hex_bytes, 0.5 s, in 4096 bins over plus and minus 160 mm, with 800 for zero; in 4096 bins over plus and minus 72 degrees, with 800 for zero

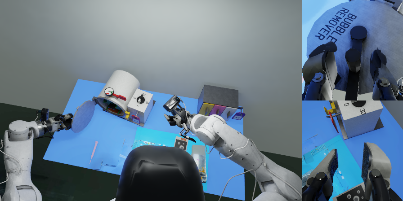R 87 864 412, -60 57 56, 68 0 73, 32. L -422 1028 448, 67 53 52, 29 -83 47, 42. Camera 1167, 1 87 48, 100 -1 0

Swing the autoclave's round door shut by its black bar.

800800800800800800BBC7FC7FF800801802804CBF
